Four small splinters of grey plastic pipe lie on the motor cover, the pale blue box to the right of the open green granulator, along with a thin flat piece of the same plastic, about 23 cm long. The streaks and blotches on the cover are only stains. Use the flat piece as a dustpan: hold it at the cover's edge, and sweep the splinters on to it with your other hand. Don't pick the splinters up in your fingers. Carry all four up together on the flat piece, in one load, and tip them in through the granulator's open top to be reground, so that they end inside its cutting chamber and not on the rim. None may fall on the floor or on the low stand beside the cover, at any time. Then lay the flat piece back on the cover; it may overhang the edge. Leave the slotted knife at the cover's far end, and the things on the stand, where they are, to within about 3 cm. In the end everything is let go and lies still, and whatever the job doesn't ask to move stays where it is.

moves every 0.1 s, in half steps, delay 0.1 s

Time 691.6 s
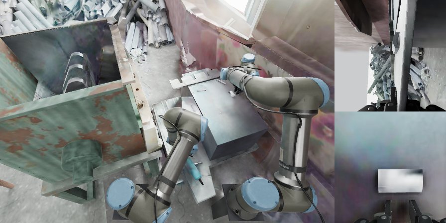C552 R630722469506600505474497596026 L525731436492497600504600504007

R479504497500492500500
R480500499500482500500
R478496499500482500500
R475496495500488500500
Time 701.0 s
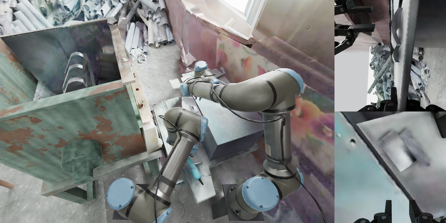C552 R552719454506600505406504533026 L525731436492497600504600504007

R529498637498462498500
R533500627498462498500
R537504610498466498500
R537506592498472498500
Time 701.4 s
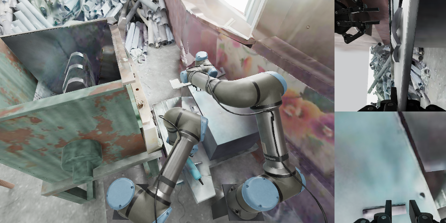C552 R555718476506600505401505513026 L525731436492497600504600504007

R531506568498478500500
R522506541498486500500
R512506517498494500500
R505504505
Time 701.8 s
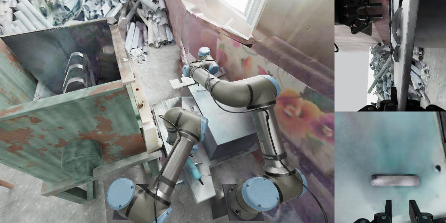C552 R561718490505600505400506498026 L525731436492497600504600504007

R502504502
R502504502
R502504500
R502504500
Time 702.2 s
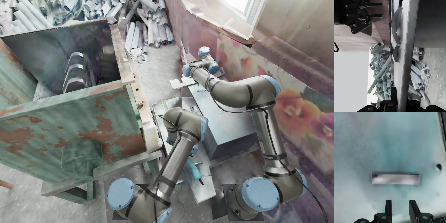C552 R561718490506600505400506498026 L525731436492497600504600504007

R502504500
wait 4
R502504500
R504508499
R506516497502502500500
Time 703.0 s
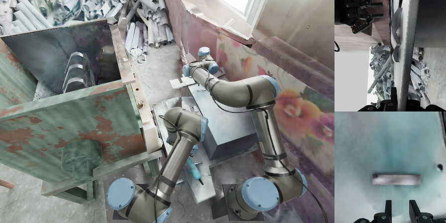C552 R561719490506600505400506498026 L525731436492497600504600504007

R507522495
R507526495500504500500
R504520499
R502520500
